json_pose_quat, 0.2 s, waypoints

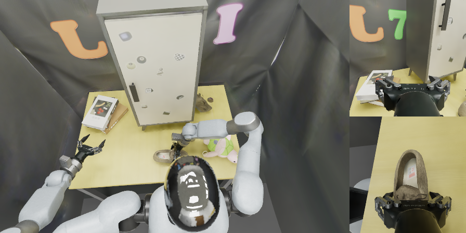R 379 46 30, -15 43 -89, 99 0 -17, 101. L 421 451 332, 88 -39 -27, -40 -92 0, 101. Camera -96 38 1315, 53 -3 -85, -8 -100 -2
{"right": {"position": [0.379, 0.046, 0.030], "rotation": [0.211, -0.700, -0.676, -0.097], "gripper": 0.101}, "left": {"position": [0.421, 0.451, 0.332], "rotation": [0.124, 0.781, -0.163, 0.590], "gripper": 0.101}}

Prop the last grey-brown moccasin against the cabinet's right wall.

{"right": {"position": [0.378, 0.047, 0.026], "rotation": [0.215, -0.700, -0.675, -0.094], "gripper": 0.060}, "left": {"rotation": [0.124, 0.781, -0.164, 0.590], "gripper": 0.102}}
